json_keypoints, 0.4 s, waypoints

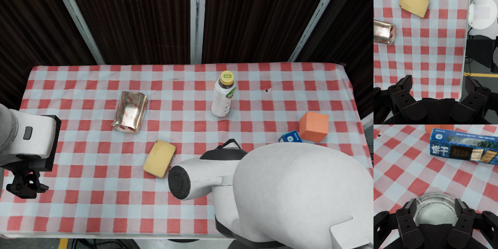R 394 -212 65, 32 -56 -77, -86 -51 1, 62. L 323 248 312, -1 0 -100, -100 -1 1, 85. Camera 172 -54 886, 39 1 -92, 0 -100 -1
{"right": {"points": [355.2, -145.4, 157.3, 429.2, -191.1, 65.1, 358.9, -233.1, 65.8]}, "left": {"points": [324.4, 248.0, 432.2, 270.6, 247.8, 312.8, 375.5, 248.4, 311.6]}}

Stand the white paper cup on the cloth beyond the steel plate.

{"right": {"points": [355.4, -146.5, 157.3, 424.4, -195.2, 65.2, 364.2, -231.2, 65.8]}, "left": {"points": [324.3, 248.0, 432.1, 270.5, 247.8, 312.7, 375.5, 248.5, 311.5]}}
